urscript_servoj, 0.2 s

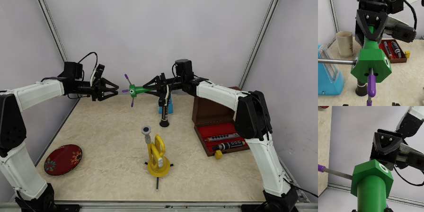R joints 35 132 121 -3 -62 -114, 410 62 278, -13 98 -12, -19 9 98, 26. L joints -6 101 83 -21 75 37, 395 199 280, 11 -98 -16, -99 -11 1, 35. Camera -170 7 659, 77 0 -64, 0 -100 0
servoj([0.6032, 2.3097, 2.1072, -0.0562, -1.0807, -1.9896]) # right
rq_move(184) # right
servoj([-0.0972, 1.7576, 1.4412, -0.3648, 1.3118, 0.6540]) # left
rq_move(159) # left

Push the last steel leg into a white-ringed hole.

servoj([0.6033, 2.3121, 2.1063, -0.0580, -1.0766, -1.9855]) # right
rq_move(212) # right
servoj([-0.1024, 1.7550, 1.4410, -0.3600, 1.3053, 0.6471]) # left
rq_move(157) # left
